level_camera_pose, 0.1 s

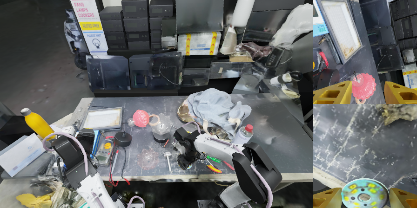R 140 784 324, -1 100 1, 80 0 60, 44. L -322 547 354, -25 41 88, 28 -84 47, 31. Camera 842, -2 71 70, 100 3 0
R535696331499600501580500560044 L420637338475541588528416547031

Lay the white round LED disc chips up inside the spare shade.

R527691333497600502566500575039 L420637338475541588528416547030
